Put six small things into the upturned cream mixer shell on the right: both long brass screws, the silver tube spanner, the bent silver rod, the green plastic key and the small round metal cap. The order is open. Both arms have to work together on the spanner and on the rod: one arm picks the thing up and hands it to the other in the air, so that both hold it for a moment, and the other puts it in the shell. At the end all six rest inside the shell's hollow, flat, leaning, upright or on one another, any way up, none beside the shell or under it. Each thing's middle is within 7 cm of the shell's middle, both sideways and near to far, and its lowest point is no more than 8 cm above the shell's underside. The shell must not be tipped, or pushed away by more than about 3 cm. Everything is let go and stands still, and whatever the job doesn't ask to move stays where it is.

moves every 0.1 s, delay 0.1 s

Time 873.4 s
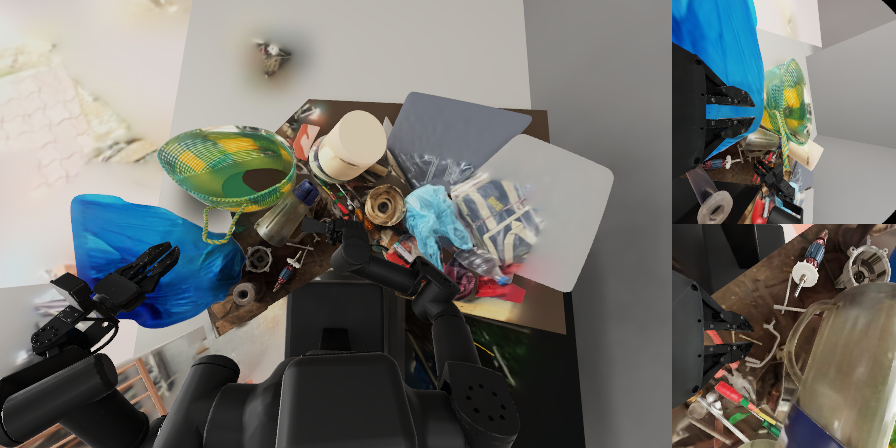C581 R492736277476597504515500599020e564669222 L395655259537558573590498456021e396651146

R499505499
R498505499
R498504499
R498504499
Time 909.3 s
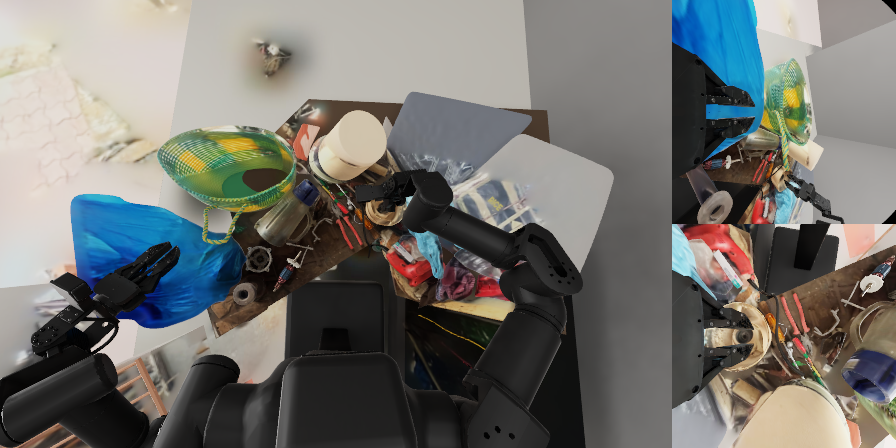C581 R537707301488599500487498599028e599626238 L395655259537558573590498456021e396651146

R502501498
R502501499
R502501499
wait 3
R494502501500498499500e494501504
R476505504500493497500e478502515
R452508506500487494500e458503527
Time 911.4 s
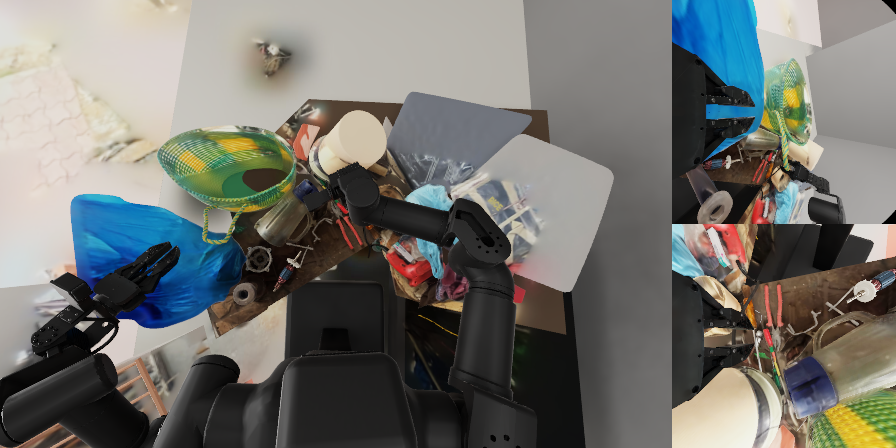C581 R507711304504600501458500591028e569626252 L395655259537558573590498456021e396651146

R495509510502497500500e492506500
R491518519503495500500e483512500
R488527522503493499500e476517499
R487532522503492499500e471519498
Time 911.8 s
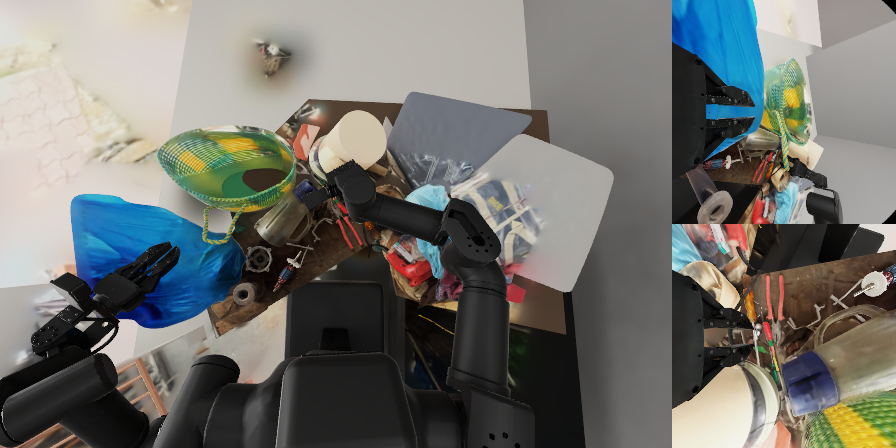C581 R504718312505600506450497587028e563630252 L395655259537558573590498456021e396651146

R489534517502492498500e471519496
R493532512501493498500e473518495
R494527507500494499500e478515495
R497518503500497499500e485509496
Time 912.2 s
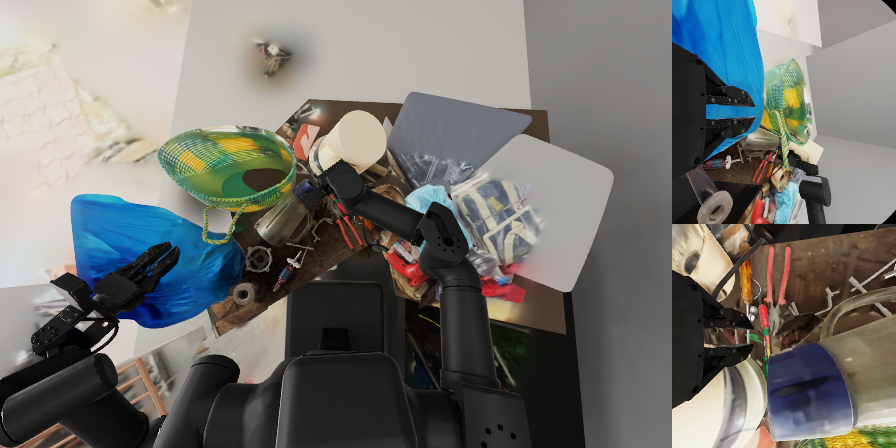C581 R501729316507599508442497581028e555635251 L395655259537558573590498456021e396651146

R499508501e493504498
R499502500
hold
hold
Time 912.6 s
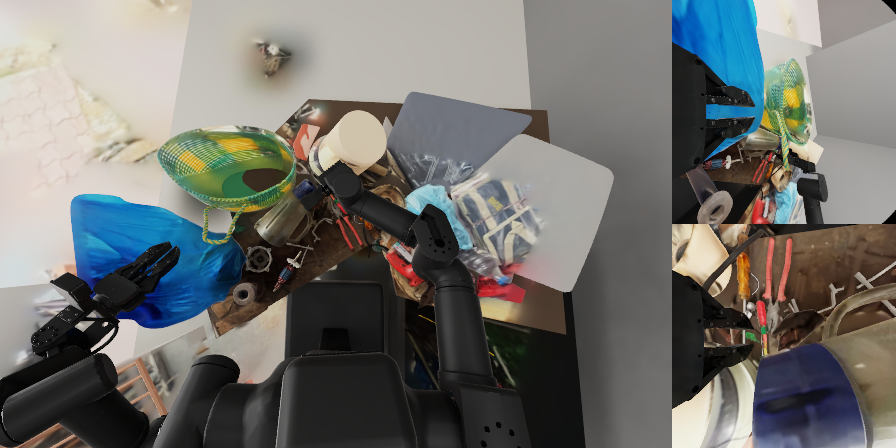C581 R501730316507599508442497581028e553637251 L395655259537558573590498456021e396651146

hold
R501505501
R502509501
R502510501
R502509501500501500500
R502508501
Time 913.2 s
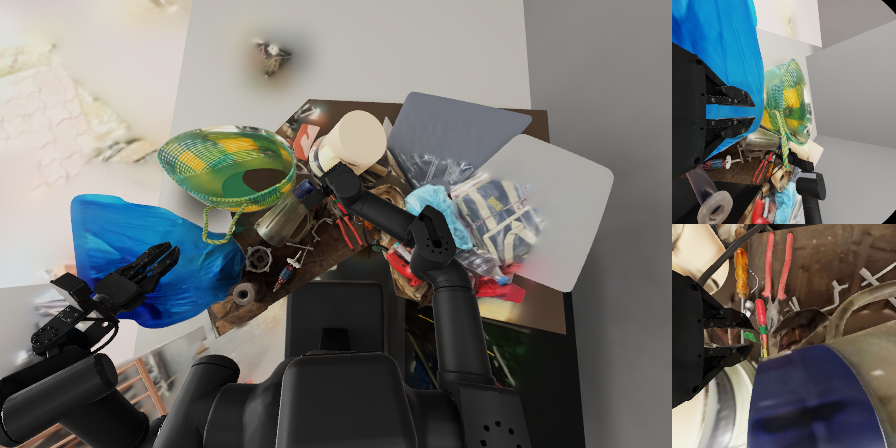C581 R501733317507599509442497581028e552638250 L395655259537558573590498456021e396651146

R502508500
R501508500
R501507500
R501504500
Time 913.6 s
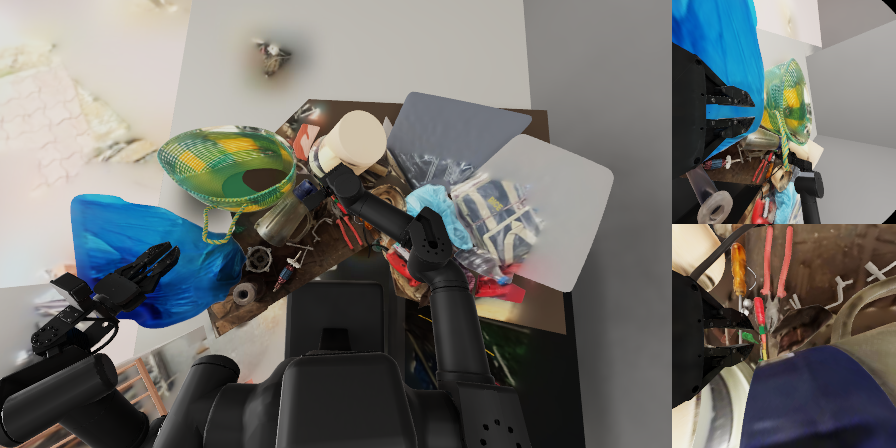C581 R502736317507599509442497582028e551639250 L395655259537558573590498456021e396651146

R501504500
R501505501
R501505500
R501505500
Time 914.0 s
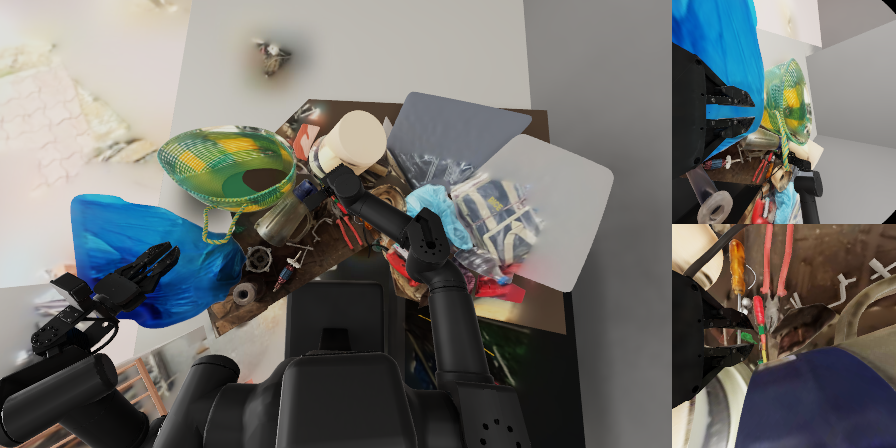C581 R503737318507599508442497582028e550640249 L395655259537558573590498456021e396651146

R501505500
R501506501
R501504500
R501504500
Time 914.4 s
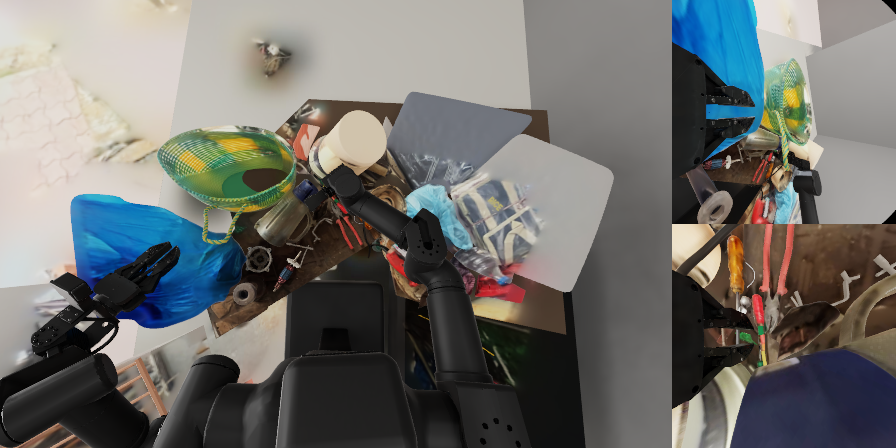C581 R503739318507599509442497582028e549640249 L395655259537558573590498456021e396651146

R501504500
R502505500
R500504500
R500503500
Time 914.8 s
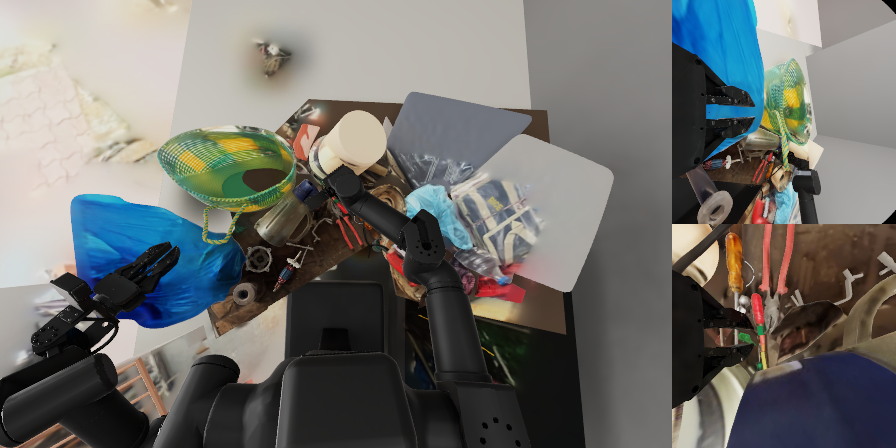C581 R503740318507599509442497582028e548641249 L395655259537558573590498456021e396651146

R500502500
R501502499
R501502499
R501502499
R501502499
R501502499
R501502499
R501502499
R501502499
R501502499
R501502499
R501502499
R501502499500501500471
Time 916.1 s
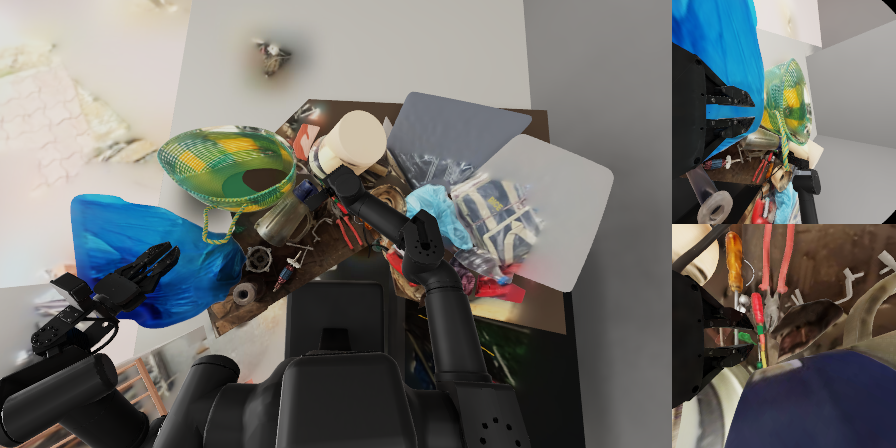C581 R503740318507599509442497582029e548641249 L395655259537558573590498456021e396651146

R501502499500501500471
R500503499500500500479
R500503499499500500484
R501503499499500500484
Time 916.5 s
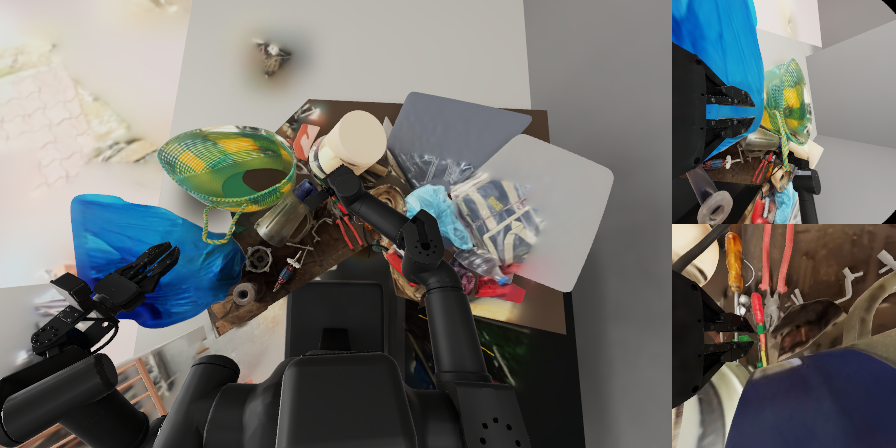C581 R503740318507599508443497582016e548641249 L395655259537558573590498456021e396651146

R501503499500501500484
R500498501
R499493503
R499494503
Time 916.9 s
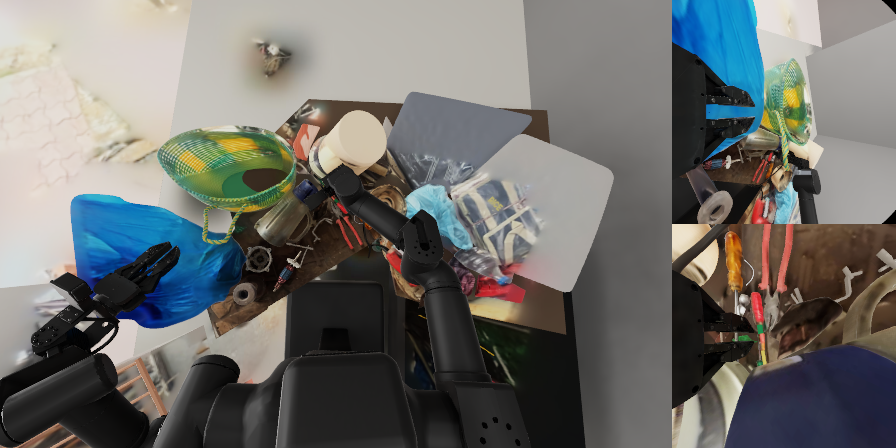C581 R503740318507599508443497582016e547641248 L395655259537558573590498456021e396651146

R499495503
R497495501498500503490
R494494499496500505490
R494493498496500506490
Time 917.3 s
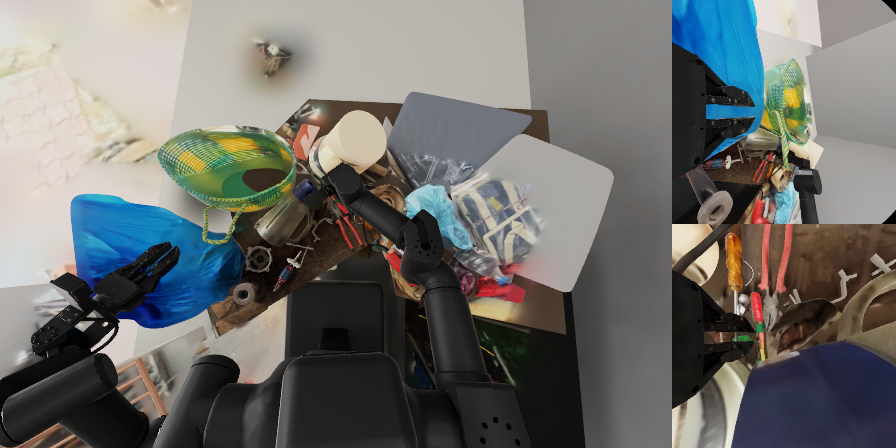C581 R501739318503600505443497582016e547640249 L395655259537558573590498456021e396651146

R496494500497500504490
R498496500497501503490
R496496499497501504490
R494496498497500505490
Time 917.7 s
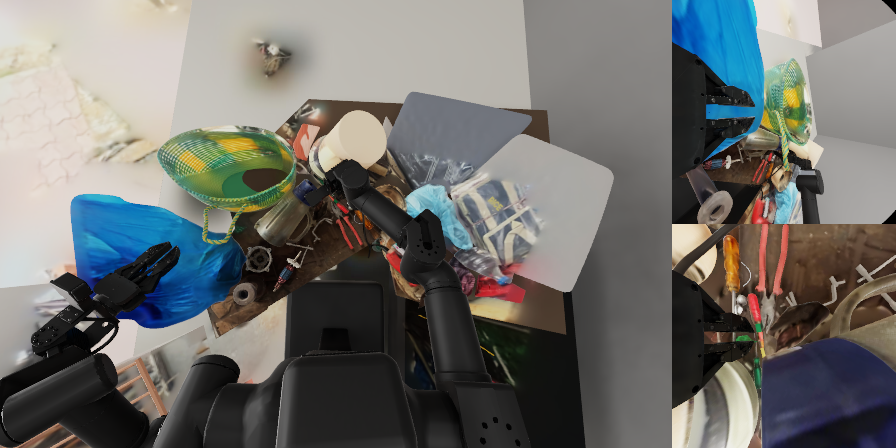C581 R499738317497600501443497582016e547640249 L395655259537558573590498456021e396651146

R495496499497500504490
R497497499498500503490
R496493498
R494488496499500502490
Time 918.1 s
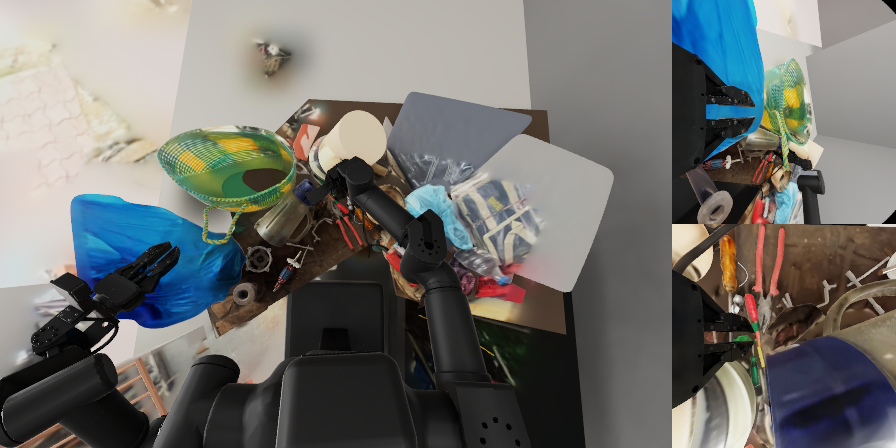C581 R498737316493600498443497582016e548640249 L395655259537558573590498456021e396651146

R495487496
R498491500
R499495501
R500497501
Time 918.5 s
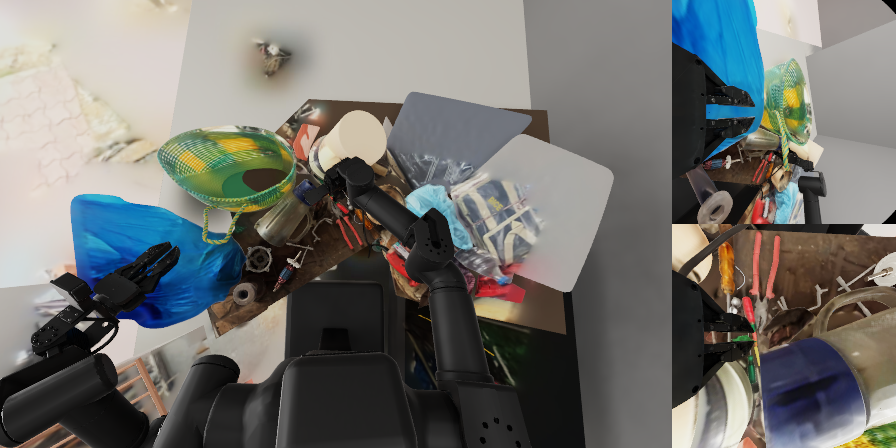C581 R496734315491600498443497582016e551639249 L395655259537558573590498456021e396651146

R500497501
R501497501
R501497502
R501498501
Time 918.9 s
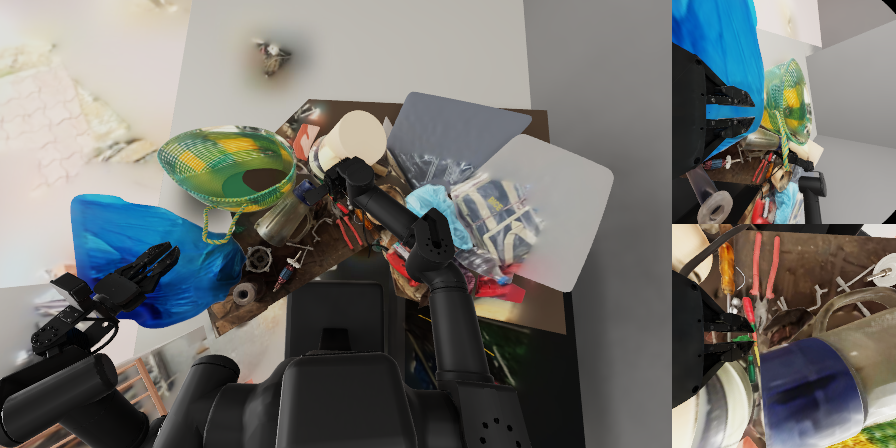C581 R496733315491600498443497582016e551639249 L395655259537558573590498456021e396651146

R500499501
hold
hold
hold
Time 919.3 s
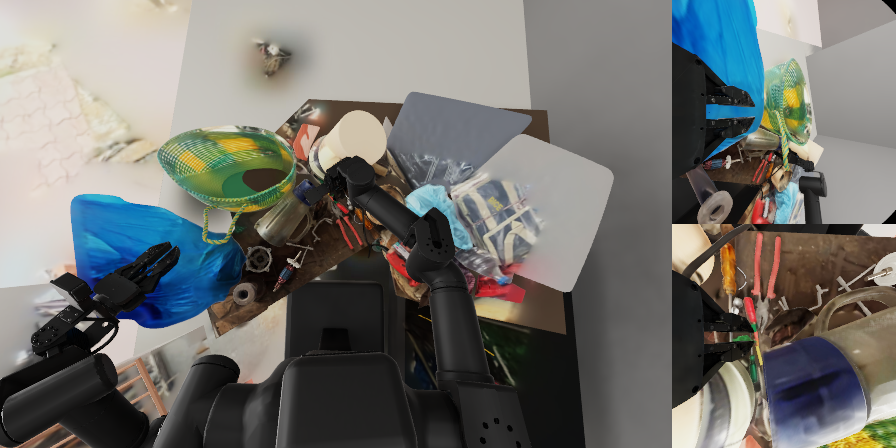C581 R497733315492600498443497582016e551639250 L395655259537558573590498456021e396651146

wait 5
R501498499e501499500
R503494499500499499490e506498501
R507489498501499498490e513495502
R510483497502498497490e521493503
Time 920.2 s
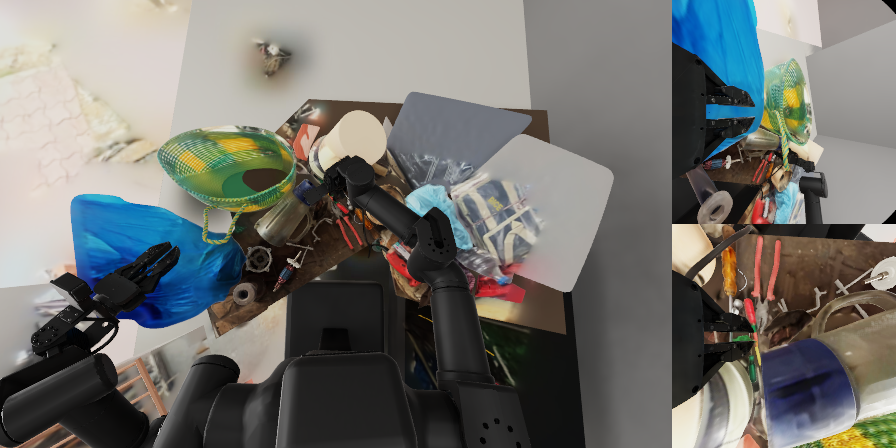C581 R497731314492600498442497582016e554638250 L395655259537558573590498456021e396651146

R512479493502497496490e527491503
R514477490502497496490e530490502
R515476486502496496490e532489501
R516476483503496497490e532488500
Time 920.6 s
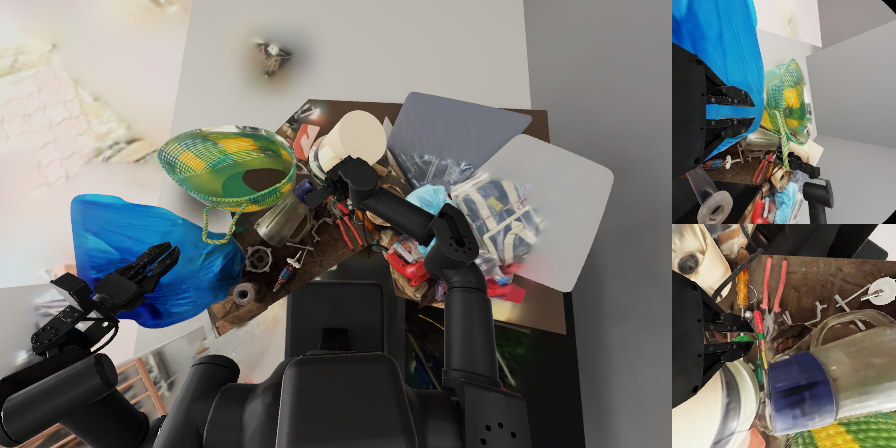C581 R502722310498600500439499579016e564634251 L395655259537558573590498456021e396651146

R515477482503497497490e530488498
R514480482502498497490e525490498
R510485485e519492498
R508492490500499499490e512495498
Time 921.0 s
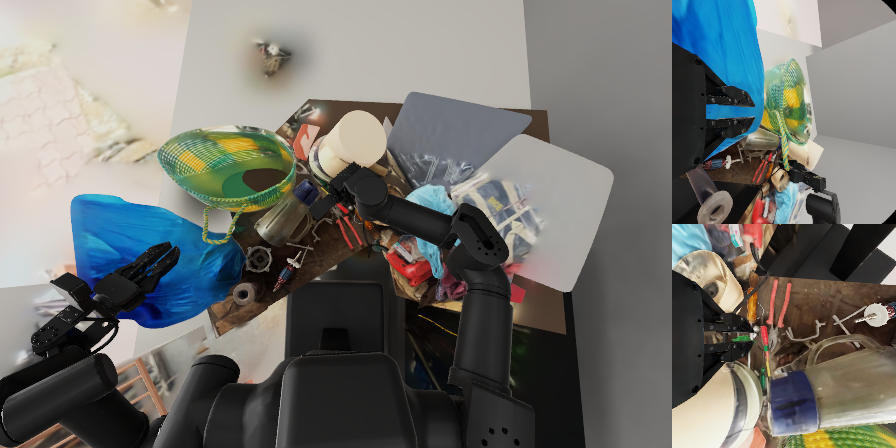C581 R506713303501600502436499577016e574631250 L395655259537558573590498456021e396651146

R505497496e505498499
R502500499
hold
hold
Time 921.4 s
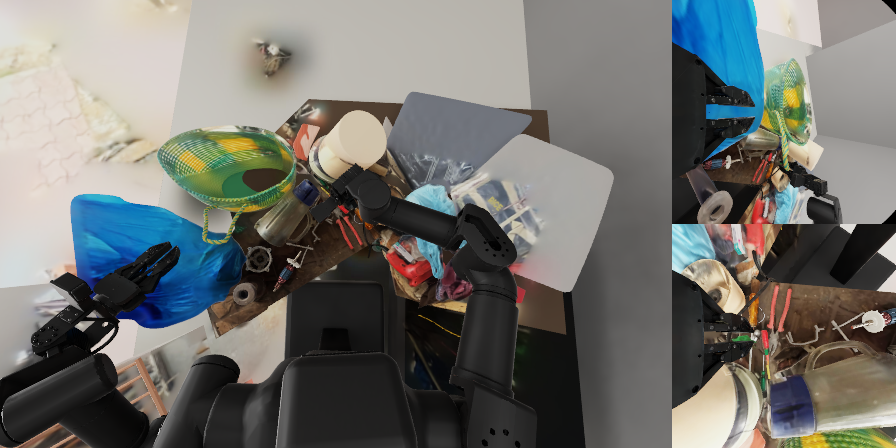C581 R507713302501600502436499577016e577629249 L395655259537558573590498456021e396651146

hold
R511498500e508497499
R534492500498501499490e524488495
R557483500496503499490e540479490
R569476498495504499490e548474485
R563475495496503500490e545475482
